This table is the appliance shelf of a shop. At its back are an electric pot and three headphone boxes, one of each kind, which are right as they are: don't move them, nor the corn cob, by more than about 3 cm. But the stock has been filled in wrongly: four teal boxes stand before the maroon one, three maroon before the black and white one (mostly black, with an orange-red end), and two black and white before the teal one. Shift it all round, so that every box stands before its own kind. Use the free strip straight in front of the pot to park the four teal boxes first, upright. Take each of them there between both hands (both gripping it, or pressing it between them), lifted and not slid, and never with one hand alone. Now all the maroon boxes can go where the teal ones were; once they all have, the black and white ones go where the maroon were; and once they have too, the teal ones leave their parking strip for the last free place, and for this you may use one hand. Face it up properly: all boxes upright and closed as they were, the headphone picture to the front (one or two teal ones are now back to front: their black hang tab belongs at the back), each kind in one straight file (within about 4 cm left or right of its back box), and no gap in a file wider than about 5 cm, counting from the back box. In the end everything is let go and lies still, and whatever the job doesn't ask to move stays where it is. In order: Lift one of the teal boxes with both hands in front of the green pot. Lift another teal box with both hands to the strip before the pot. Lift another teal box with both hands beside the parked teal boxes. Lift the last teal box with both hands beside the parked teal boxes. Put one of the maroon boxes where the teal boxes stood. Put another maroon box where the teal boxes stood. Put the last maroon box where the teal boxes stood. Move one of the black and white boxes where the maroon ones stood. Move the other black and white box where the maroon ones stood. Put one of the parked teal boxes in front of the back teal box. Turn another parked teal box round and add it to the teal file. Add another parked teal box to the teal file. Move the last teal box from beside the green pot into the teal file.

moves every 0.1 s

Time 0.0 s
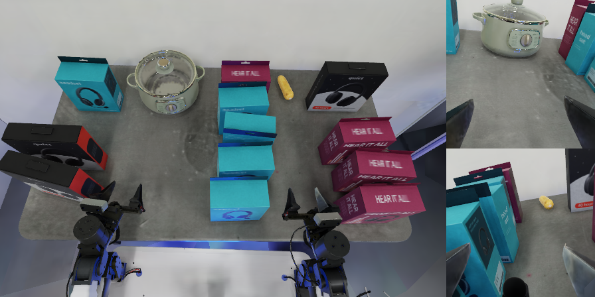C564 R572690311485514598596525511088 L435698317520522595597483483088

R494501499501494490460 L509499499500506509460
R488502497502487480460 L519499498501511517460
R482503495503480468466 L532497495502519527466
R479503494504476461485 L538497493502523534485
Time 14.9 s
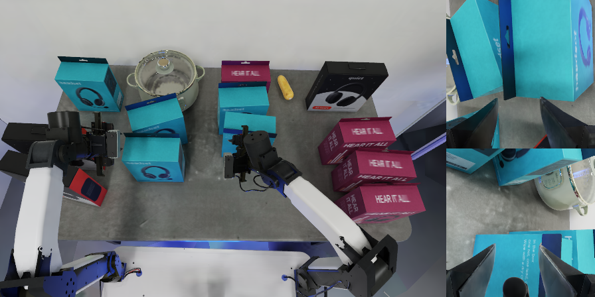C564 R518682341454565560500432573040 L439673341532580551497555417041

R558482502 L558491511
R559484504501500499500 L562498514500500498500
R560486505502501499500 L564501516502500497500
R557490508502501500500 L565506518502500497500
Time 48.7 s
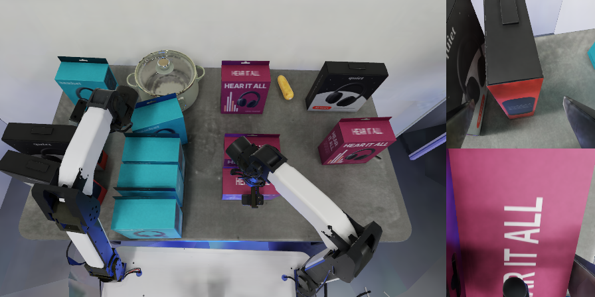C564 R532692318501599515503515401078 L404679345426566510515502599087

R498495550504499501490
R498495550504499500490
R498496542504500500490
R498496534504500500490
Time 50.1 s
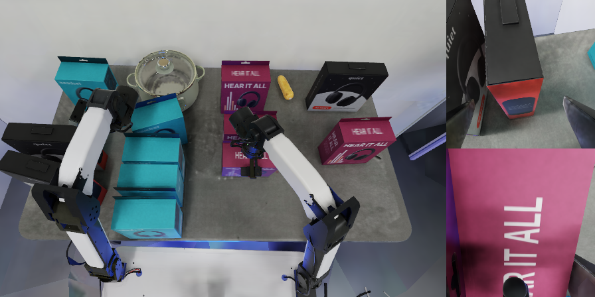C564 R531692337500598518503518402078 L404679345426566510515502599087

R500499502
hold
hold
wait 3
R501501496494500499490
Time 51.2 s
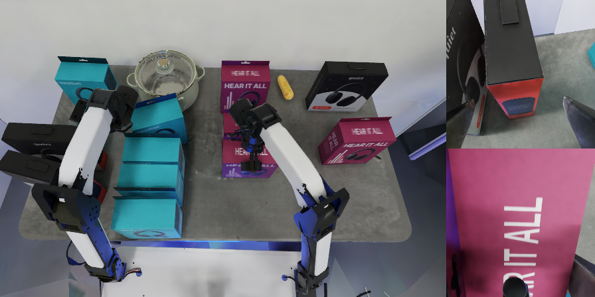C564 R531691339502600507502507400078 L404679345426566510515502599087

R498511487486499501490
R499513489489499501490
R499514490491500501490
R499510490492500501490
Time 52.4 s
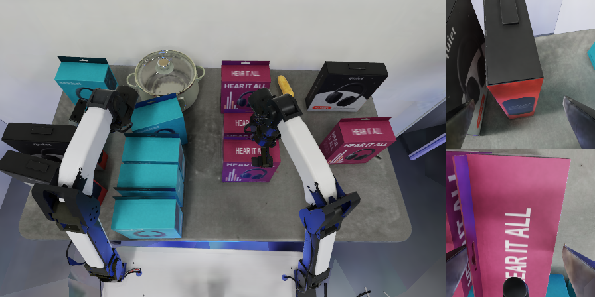C564 R537682340488599506502507400087 L404679345426566510515502599087

R520461494506498511500
R535476501506498503500
R547490508506498495500
R558508515503499486500
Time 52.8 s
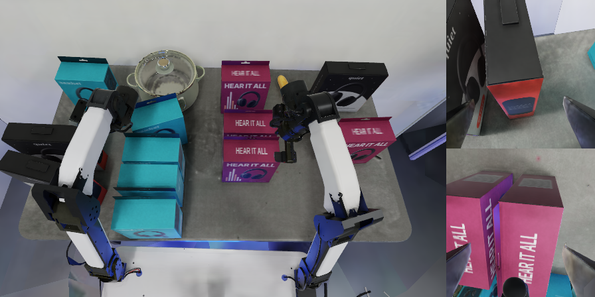C564 R553673343488598518502518402087 L404679345426566510515502599087

R563517519500499480500
R564523522496499478500
R563528523494499477500
R562528521492499478500
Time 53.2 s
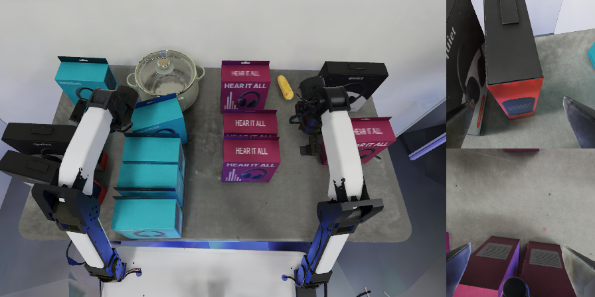C564 R577680352516597516506515401087 L404679345426566510515502599087

R561527521491499478500
R555525517491500482500
R549522514491500485500
R537516509493500491500
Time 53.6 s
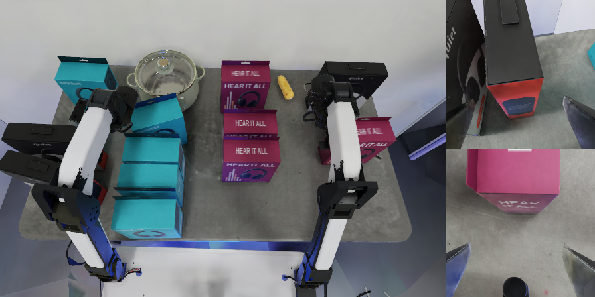C564 R597687360538592508507506400087 L404679345426566510515502599087

R526513504494499495500
R512509500496499499500
R503507498497499501500
R498506497497499501500
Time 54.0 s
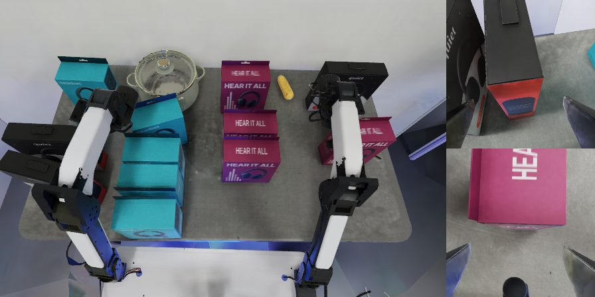C564 R602689361541591506507504400087 L404679345426566510515502599087

R498506497497500501500
R498505497497500501500
R498505497497500502500
R498505497497500502500
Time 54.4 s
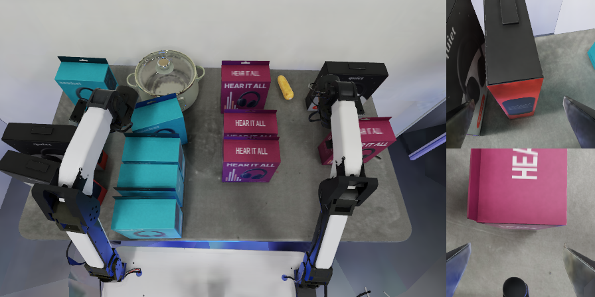C564 R602689361541591505507503400087 L404679345426566510515502599087

R498503497
R499502498
hold
hold
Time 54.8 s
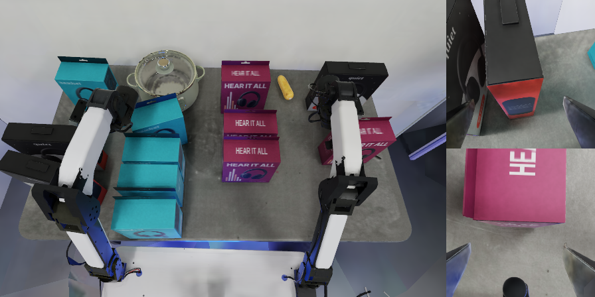C564 R602690360540591504507502400087 L404679345426566510515502599087

hold
hold
R506502501
R512504501
R518503502501499500500
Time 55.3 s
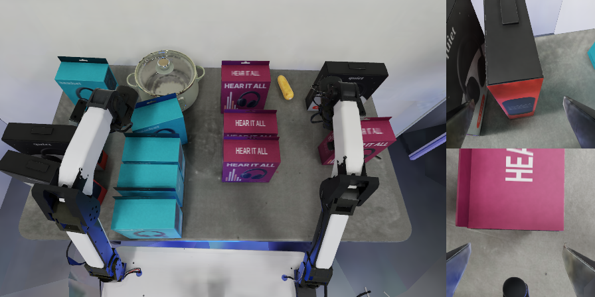C564 R605691360540592503507500400087 L404679345426566510515502599087

R521500503
R526497504
R530497504
R532499505500499499500
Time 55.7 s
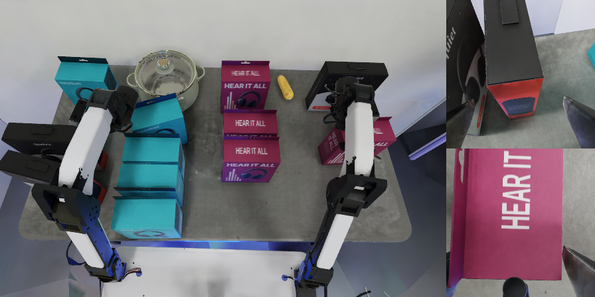C564 R613691360539592504507501400087 L404679345426566510515502599087

R533502505
R526508503496499499500
R520511502496499500500
R509508501497499500500
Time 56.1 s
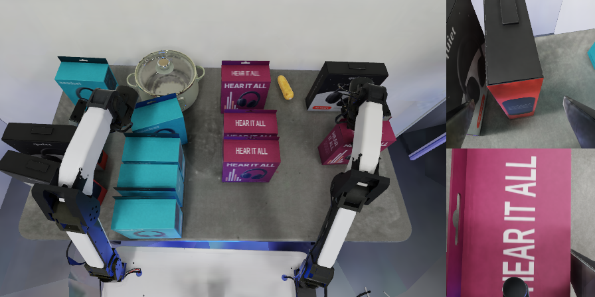C564 R625694362540592501507498400087 L404679345426566510515502599087

R504502501
R500499500500499500460
R499500499499499500460
R498490498500500499460
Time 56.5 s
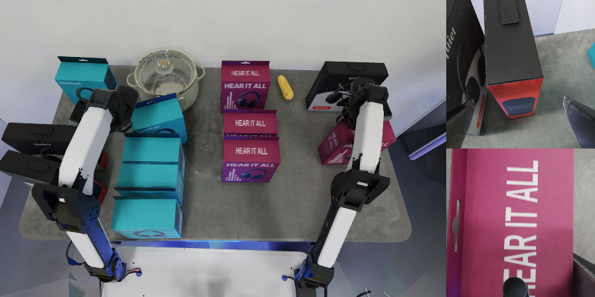C564 R625694362540592500507497400078 L404679345426566510515502599087

R497479498501500499460
R483474490503502498460
R471474481504503497490
R457478473503503497490
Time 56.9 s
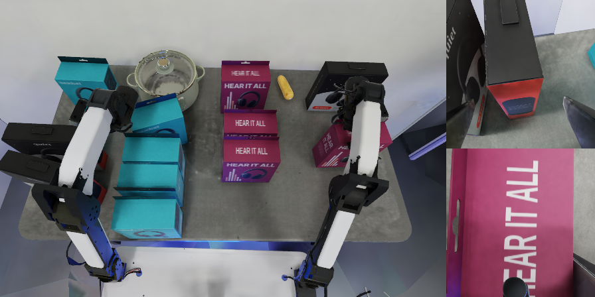C564 R616689356537593499507496400078 L404679345426566510515502599087

R452480470504504496490
R451488467503505496490
R452492465503505496490
R457497467503504496490
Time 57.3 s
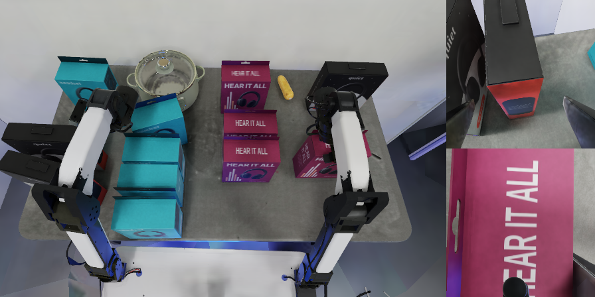C564 R594687343537593497504496400078 L404679345426566510515502599087

R461501470503503496490
R473505479503502496490
R481507485503502496490
R494508494504502496490
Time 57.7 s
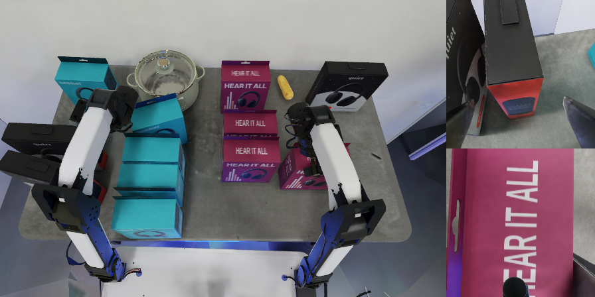C564 R582691334538592496503495400078 L404679345426566510515502599087

R501508499504501497490
R506506502503500497490
R506505502503500497490
R505503502502500497490
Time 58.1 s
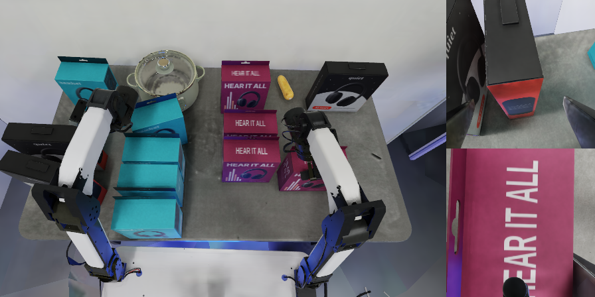C564 R581694334539592498502497400078 L404679345426566510515502599087

R504501502
R505501501
R505501501
R505501502
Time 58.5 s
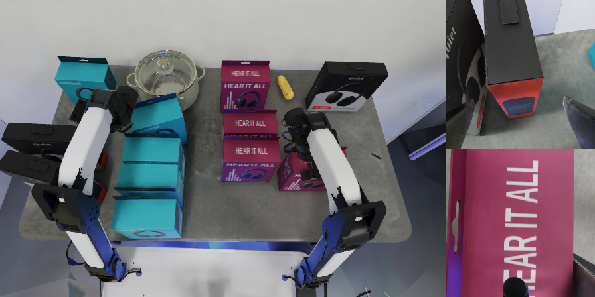C564 R581694334539592498503497400078 L404679345426566510515502599087

R504501502
R504501502
R504501502
R504501502500500498514
R503501502500499498510
R504502502500499506509
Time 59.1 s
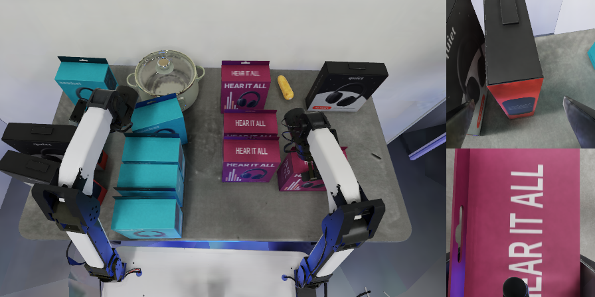C564 R583695334540592498502497400086 L404679345426566510515502599087

R501499500500499515500
R501498499500499523500
R500498499500498526500
R500497500500498528500
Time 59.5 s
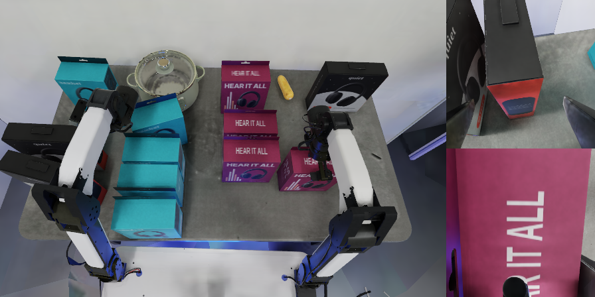C564 R587696334515599497501496400087 L404679345426566510515502599087

R499497500500497528500
R499496500500497527500
R500497499499498526500
R500497499500499521500
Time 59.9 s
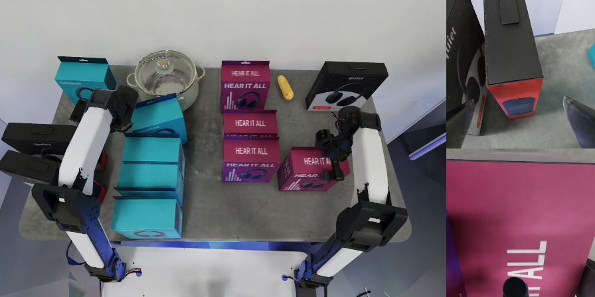C564 R590696334484599497502497400087 L404679345426566510515502599087

R499497499500499516500
R496496500501499509500
R496496500501499505500
R495496499500499503460
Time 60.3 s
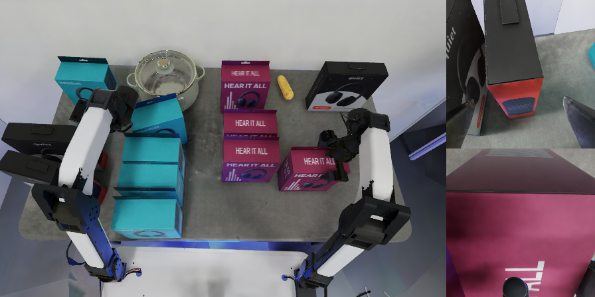C564 R591696334476597496502497400083 L404679345426566510515502599087

R495496498500500502460
R496486497500500502460
R496476495500499501460
R493473478501499499460
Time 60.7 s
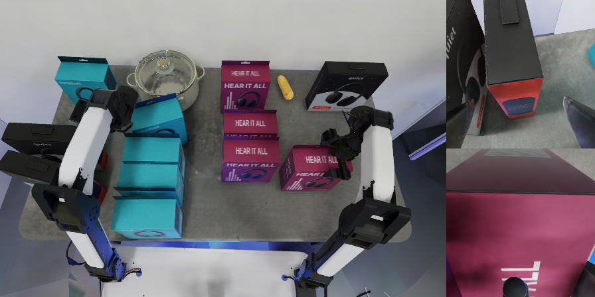C564 R592693333478597496503496400078 L404679345426566510515502599087

R490477461501499497490
R477483453499499498490
R466489455499499499490
R450493464
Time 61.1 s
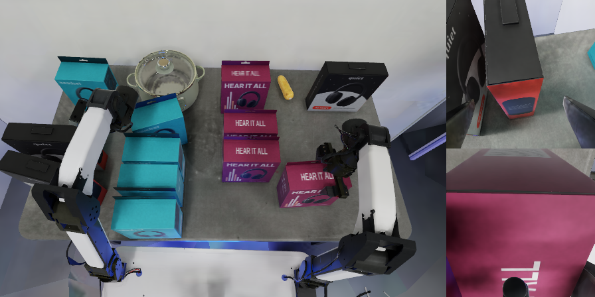C564 R583688317484598493506494400078 L404679345426566510515502599087

R441493471502502503490
R433494481505503505490
R428495487506505506490
R426496493507505508490
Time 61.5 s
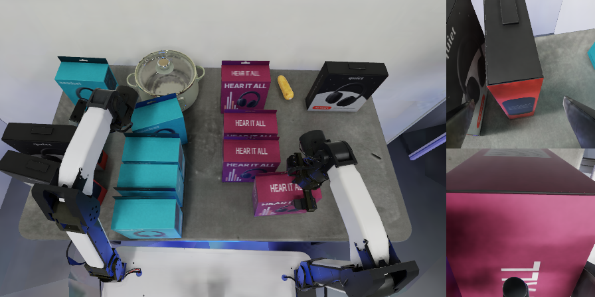C564 R562688310484599496507497400078 L404679345426566510515502599087

R427497496509505509490
R436499499511505509490
R445499502512504508490
R466503508513502506490
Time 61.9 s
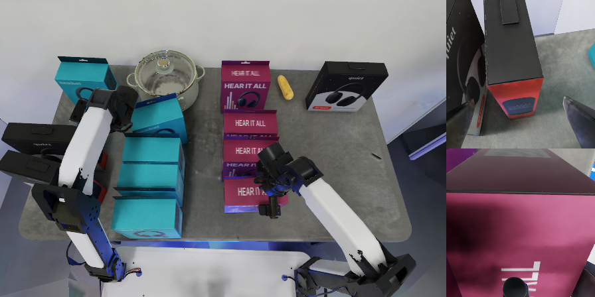C564 R538691308478597509504510401078 L404679345426566510515502599087

R482506512513501505490
R493500520508500504490
R494492527505499504490
R493490537503498504490
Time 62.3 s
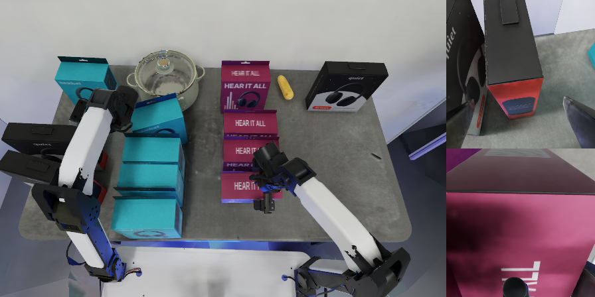C564 R537695313479596516503516401078 L404679345426566510515502599087

R492490541503498505490
R492490546504498505490
R492489549505498504490
R492488551506499503490
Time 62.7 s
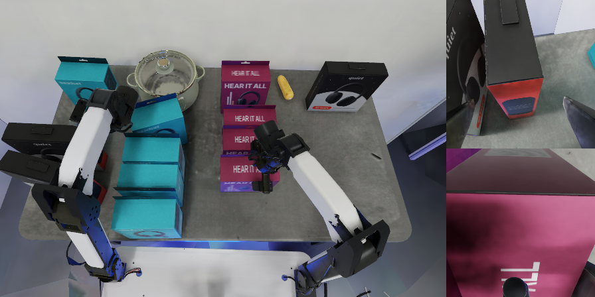C564 R536695326477597510503511401078 L404679345426566510515502599087

R493488554508499503490
R494488548508499503490
R495488541508500503490
R496489525507500503490
